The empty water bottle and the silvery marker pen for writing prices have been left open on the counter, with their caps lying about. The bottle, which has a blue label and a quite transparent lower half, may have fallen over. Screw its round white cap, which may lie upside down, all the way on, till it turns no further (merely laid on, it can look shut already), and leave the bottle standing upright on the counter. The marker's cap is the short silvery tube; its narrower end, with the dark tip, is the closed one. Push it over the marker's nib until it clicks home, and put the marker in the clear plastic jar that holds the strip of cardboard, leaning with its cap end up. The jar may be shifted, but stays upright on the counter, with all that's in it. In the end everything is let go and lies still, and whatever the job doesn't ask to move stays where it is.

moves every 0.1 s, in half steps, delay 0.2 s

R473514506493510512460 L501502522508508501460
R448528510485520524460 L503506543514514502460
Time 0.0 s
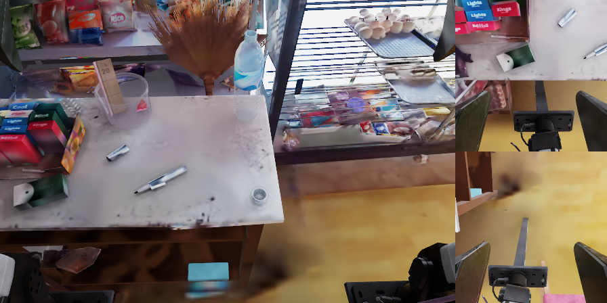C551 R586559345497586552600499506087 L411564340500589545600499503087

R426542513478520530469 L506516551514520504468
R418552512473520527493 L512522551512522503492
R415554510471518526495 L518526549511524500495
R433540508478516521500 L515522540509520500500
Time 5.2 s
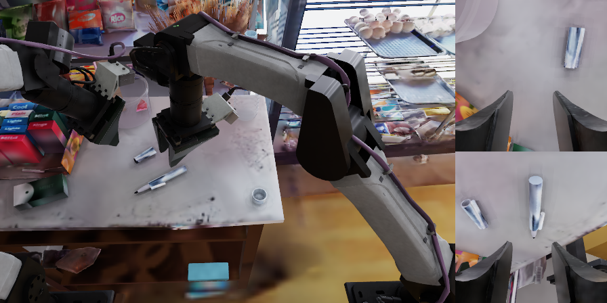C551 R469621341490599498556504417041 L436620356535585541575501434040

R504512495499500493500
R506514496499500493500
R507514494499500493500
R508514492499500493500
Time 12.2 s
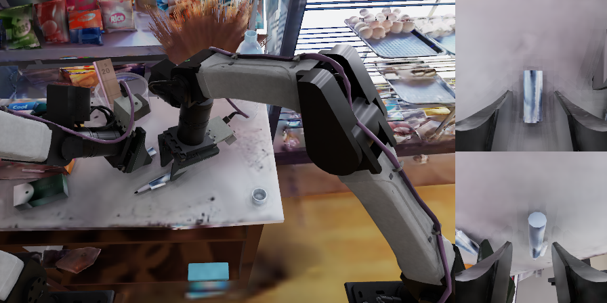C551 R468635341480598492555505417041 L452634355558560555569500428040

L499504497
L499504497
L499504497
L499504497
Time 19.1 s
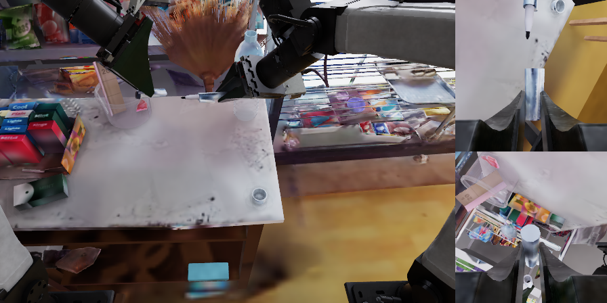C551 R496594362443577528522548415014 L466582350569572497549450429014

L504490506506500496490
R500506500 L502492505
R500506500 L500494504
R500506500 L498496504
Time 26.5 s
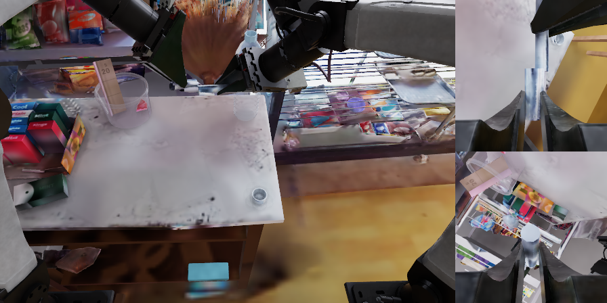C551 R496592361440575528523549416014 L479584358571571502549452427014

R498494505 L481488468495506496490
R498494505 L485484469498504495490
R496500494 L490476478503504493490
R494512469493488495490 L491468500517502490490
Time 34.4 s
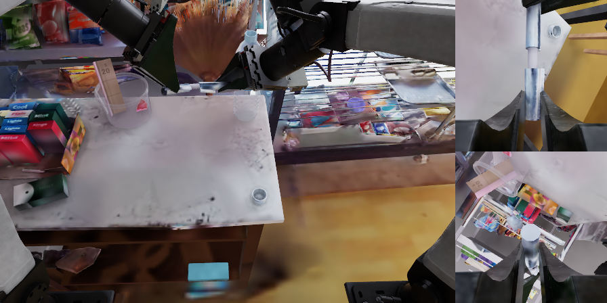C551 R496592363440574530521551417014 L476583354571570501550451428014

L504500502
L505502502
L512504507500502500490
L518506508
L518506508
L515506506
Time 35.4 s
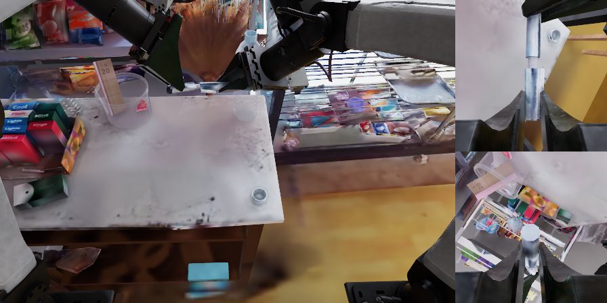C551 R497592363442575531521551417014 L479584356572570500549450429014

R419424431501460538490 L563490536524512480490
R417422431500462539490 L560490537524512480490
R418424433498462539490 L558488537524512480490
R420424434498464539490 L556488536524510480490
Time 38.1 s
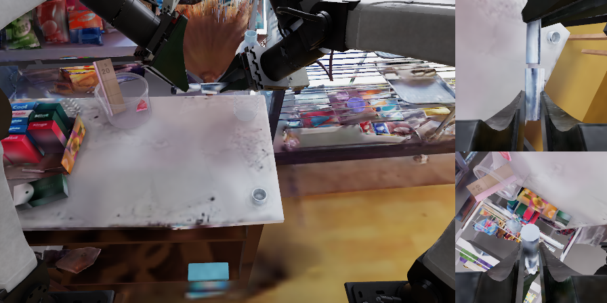C551 R497592363442576531522551417014 L480585356572570499548450428014

R494494499
R474478484501490513490 L516496509507502494490
R452460470502480521490 L529494519513504490490
R452458470504480521490 L529494519513504490490
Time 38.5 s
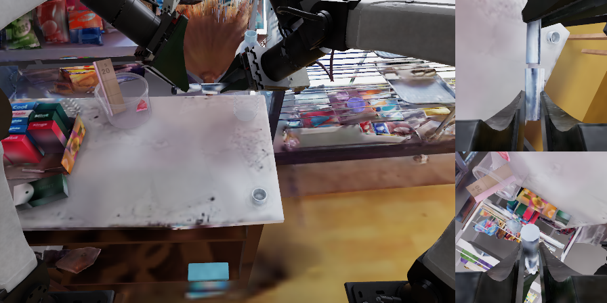C551 R497592363442576531522550416014 L480585356572570499548450428014

R433442453504470530490 L540492529517508486490
R416424437505462539490 L552488536523510482490
R416424437504462537490 L552488536523510482490
R402406420504452545490 L564484544528512475490
R402406420504454545490 L564484544528512477490
R405408423505454544490 L559486544528512477490
R407410424507456543490 L557486545528510477490
R406410426507456543490 L557486545528510477490
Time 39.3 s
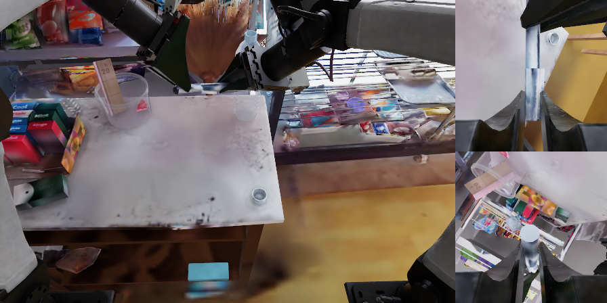C551 R497592363441575529522550416014 L481585356572569499547450428014

R406412426507456543490 L557486545528510477490
R406410426507456543490 L557486545528510477490
R406410426507456543490 L557486545528510477490
R406410426507456543490 L557486545528510477490
R406410426507456543490 L557486545528510477490
R406410426507456543490 L557486545528510477490
R406410426507456543490 L557486545528510477490
R406410426507456543490 L557486545528510477490
R406410426507456543490 L557486545528510477490
R500500500500500500490 L500500500500500500490
hold
R497498497 L500500500
R495496496
R495496496501496503527
R495496496502496501527
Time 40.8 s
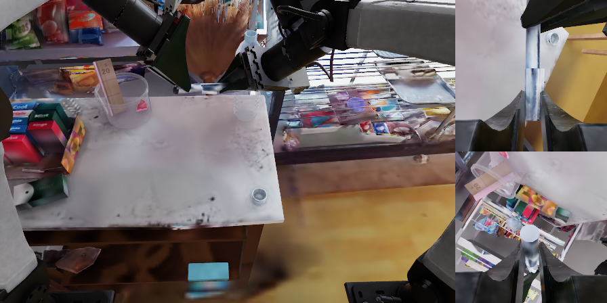C551 R497592362441576529521549416014 L481585356572569499547450428014

R495498496502496501522
R508520497502500490500 L493500501
R516528498501502487500 L488502501
R515530500501502487500 L489502500
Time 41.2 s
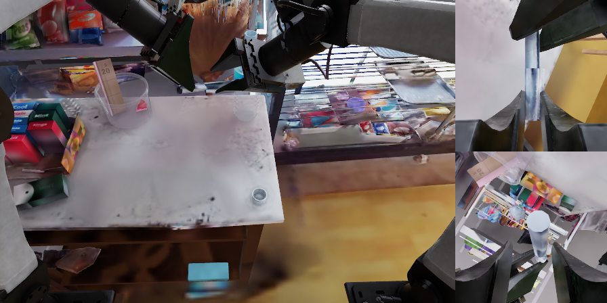C551 R494588362436571527520550416040 L483584356573568498545450426014

R517528501501504487500 L492502499
R522526490498502486500 L492502499
R527522479493500486500 L492502499
R529496474493500490500 L492502499
R532474473496500494500 L494502499
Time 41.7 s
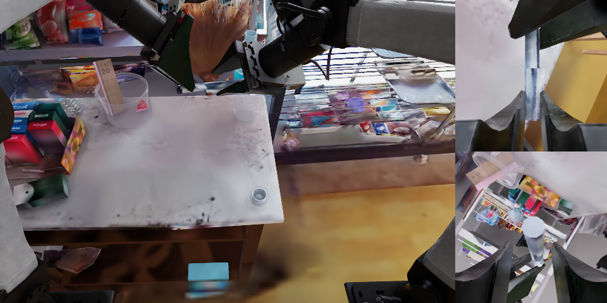C551 R495590362438573528522550416040 L483584356573568499545450426014

R529466478499502497500 L475514507509504515490
R524468485 L456526516519510526490
R519484491 L433532532530516537490
R515496496 L420532543533518543490
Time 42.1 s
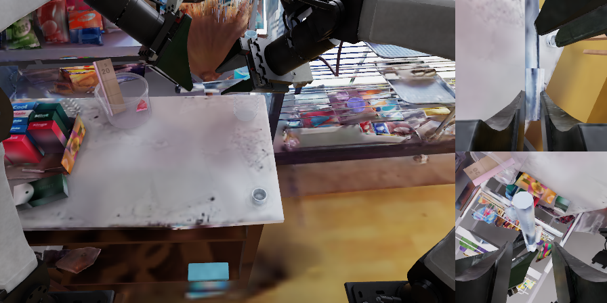C551 R497584358438573528522551417040 L481585356571571499546453424014

R513496499 L410528550536520547490
R513494501 L404526549535522550490
R512492503 L426520533523516541490
R523520493501500483515 L424516534523518543490
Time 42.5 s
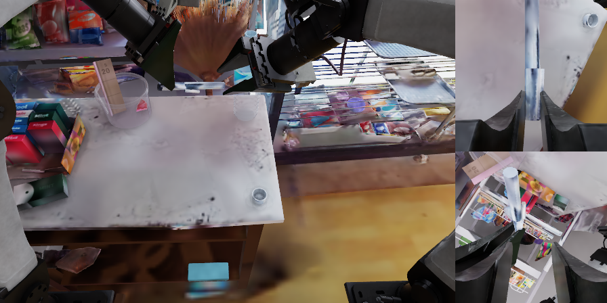C551 R498585358438574527523550416040 L471588362560580506546472416014

R531546485501498468515 L417514535522520545490
R528542486501498472510 L431512528519516537490
R524556471497492466500 L422508529517518540490
R518570455495488463500 L418506527516520544490
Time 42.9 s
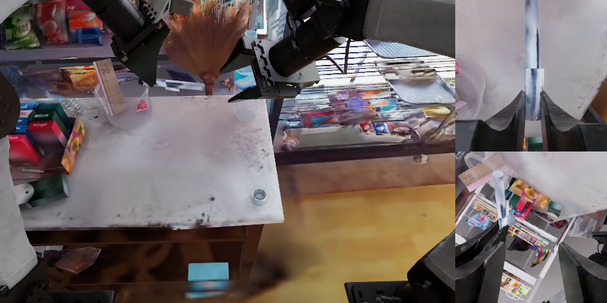C551 R500587357444578528526549417055 L462590367546588511542490410014

R511568455495488467500 L428502525513518539490
R516580448492484464500 L419502525512520542490
R527594444490484458500 L410500526512524547490
R526584450488486462500 L425498522508520541490
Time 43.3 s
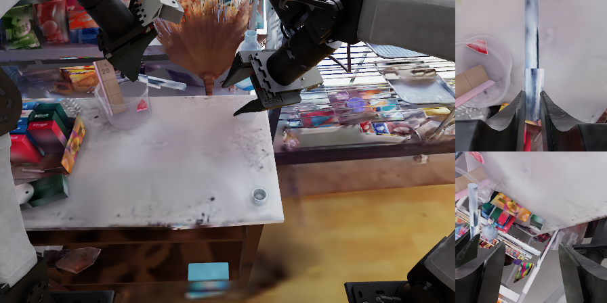C551 R501592353453584526537546419055 L452590371534593515535503406014

R531590446488484458500 L417494520507522544490
R535596441488482453500 L410492520507524549490
R543606432486478448500 L403488521506524551490
R550610426486476443500 L402484520504522550490
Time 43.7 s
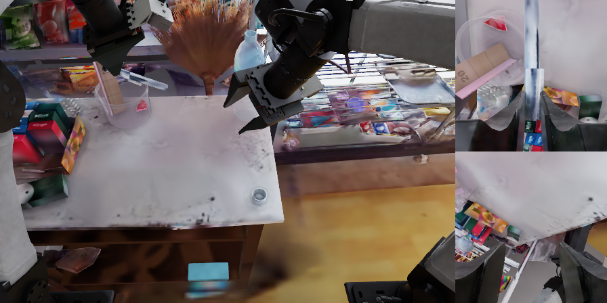C551 R503599347465591524550540423055 L442589375519597517522513403014

R557604431486476443500 L421484520504516541490
R558592438486478448500 L439488515501510531490
R554578447485482454500 L457494507500506524490
R550570450485484459500 L470496504499504517490
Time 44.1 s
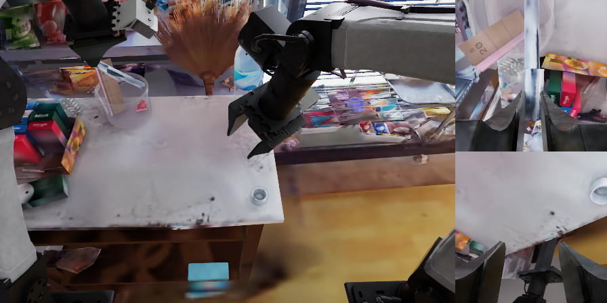C551 R507609338481596519566527430055 L431587378505598520511519403014

R547564453487484461500 L477498503498502514490
R544560454487486466500 L479498502499502513490
R541558457488488468500 L481498503499500513490
R539554461487490470500 L482498501499500513490
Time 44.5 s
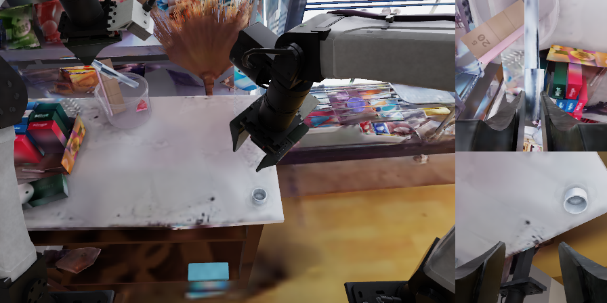C551 R510613335490598517573519434055 L430587378503598520509519402014

R534550463486492472500 L484498502500500511490
R532550462486492472500 L489500500499500506490
R533550460485492474500 L494498499
R533546464486494476500
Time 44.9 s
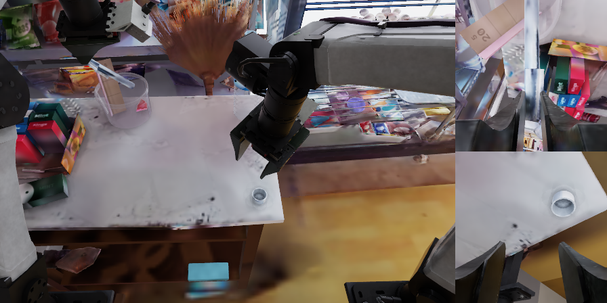C551 R511615332495599516577514437055 L428587378498598519508519402014

R533544469486496476500
R532540473487498479500
R529538474487498479500
R529538474489498480500
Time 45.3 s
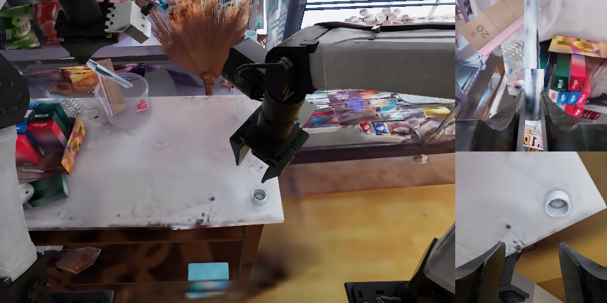C551 R512616331497599516578512439055 L427587378497598519508519402014

R529538474489498480500
R526532476489498484500
R517518486491500490500
R510506493496500494500
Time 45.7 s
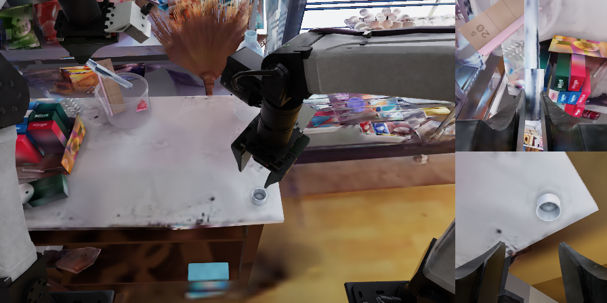C551 R514620328503599512579505439055 L427587378497598519508519402014

R503502497
hold
hold
hold
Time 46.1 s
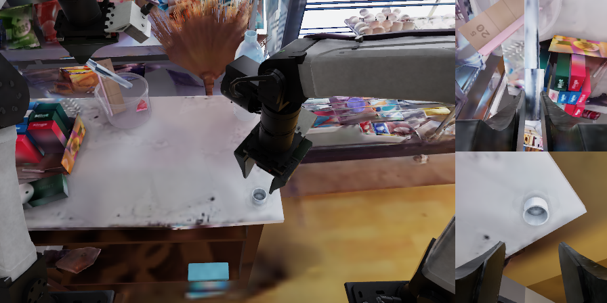C551 R516621327506599510579501439055 L427587378497598519508519402014

hold
hold
R497498501
R497498503
R498498504
R497498503
R497496503
R497496503
R497496503
R497496503
R497496503
R497496501
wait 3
R492504508504500506500 L503508528512500499490
R484510517507500510500 L504518554522502499490
R485526515507500510500 L503546554522502501490
R488542512508500508500 L500568544517504501490
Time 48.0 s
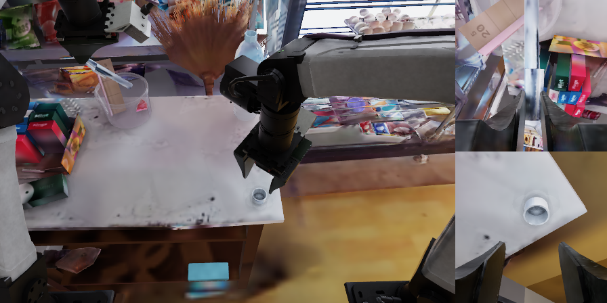C551 R515621327506599510579502439055 L427588380498598521508521403014

R496554505505500504500 L498564523511504500490
R502556501 L495538515513502499490
R498548504501500503500 L494516513515502500490
R498534505 L496498509515502500490
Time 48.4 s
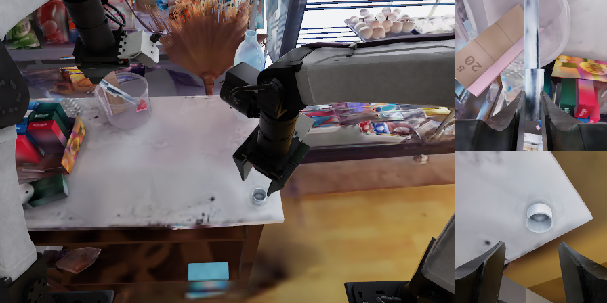C551 R515626327505599511579503439055 L427605382497599517506517402014

R495534507 L499494508515502500490
R498536504 L499492508515502500490
R501534503 L498488505513500499490
R501530503 L498488504511500500490
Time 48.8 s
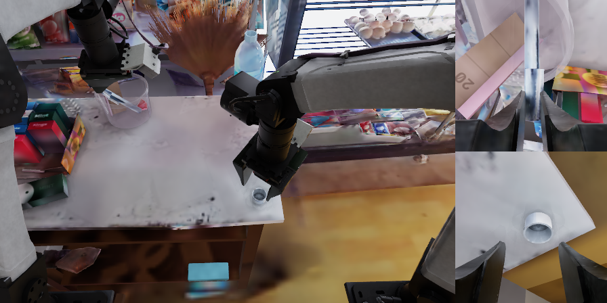C551 R515630327505599511579503439055 L427610383497598517506517402014

R501526503501500503500 L497486501511500500490
R501526503 L497492497509500500490
R502528501 L496492494506500501490
R504528500500500500500 L498488495508500501490
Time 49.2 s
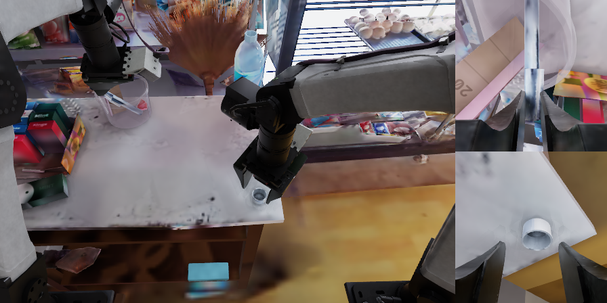C551 R516632327505599511579502439055 L427612383497598518506518402014

R505526498 L499488493506500501490
R504522500 L499490493506500501490
R503520499 L499488493506500501490
R502518501 L499486493506500501490
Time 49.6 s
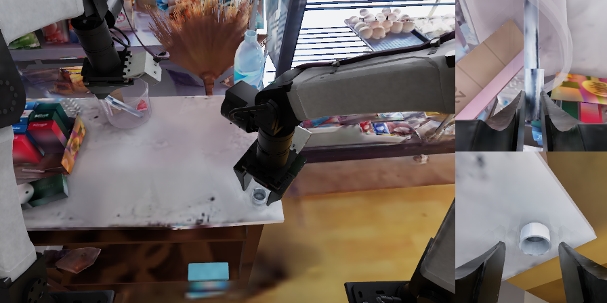C551 R516633327506599510579501439055 L427614382497598517506517402014

R501516503 L499486493
R502516501 L499486493
R502516501 L499486493
R502514501 L499484497
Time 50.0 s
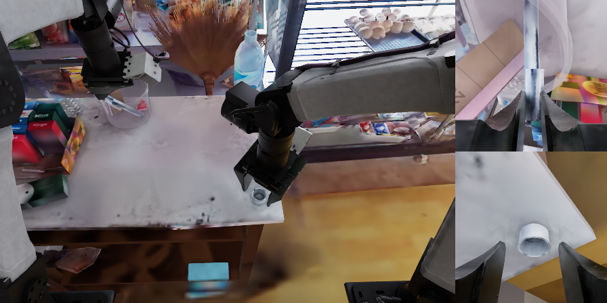C551 R516634327506599510579501439055 L427614382497598518506518402014

R498508504 L500486500
R498504504 L500488500
L500494500
L500496500
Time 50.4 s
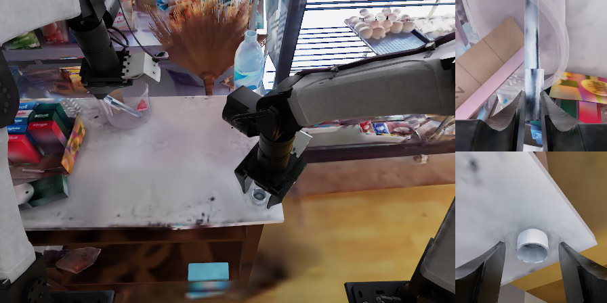C551 R516636327505599511579502439055 L427613381497598519506519402014

hold
hold
hold
R501500498498500499460
R501500498498500499460
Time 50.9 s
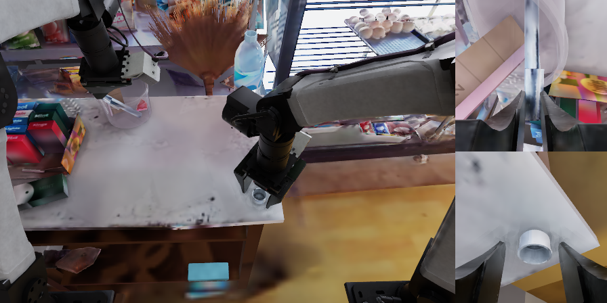C551 R516636327505599511579503439055 L426612381497598519506520402014

R501500498498500499461
R501500498498500499470
R501498498498500499470
R500500500498500499470
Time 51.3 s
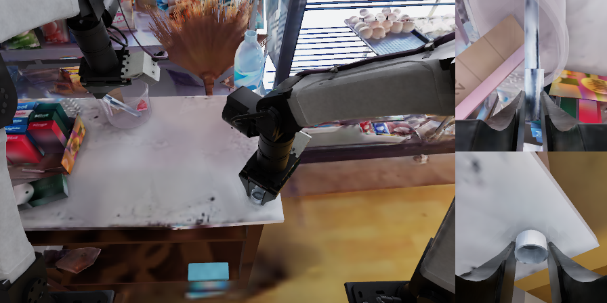C551 R516636327505599511580503439031 L426612381497598520506520402014

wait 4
R495480491494500504490 L500500500500500500514
R489460484490498507490 L500500500500500500514
R468440493495500522490 L505492483492498499513
R447424505501500538490 L511484465486496498500
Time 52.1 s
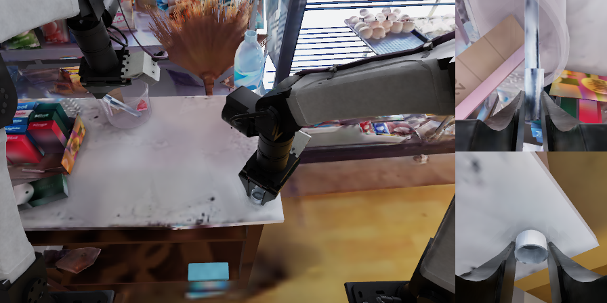C551 R516635326505599509580501440031 L426612381497598520506520402026

R450428509504500537490 L513482466486496498500
R448430514507500543490 L536466477490498489500
R444436519508502547490 L561450490498500479500
R445444520508502547490 L567450497501500474500
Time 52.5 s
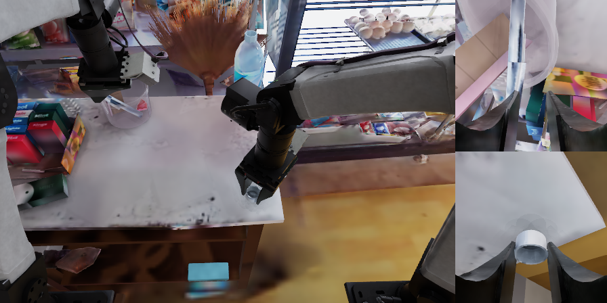C551 R512630325496600506580507440031 L427611379496599516506516402027

R445450515509500550490 L574458476497500462523
R447456512507500553490 L577464453492498453523
R442452512507498558490 L579470434487496444514
R437444518510498561490 L580482424485494439500
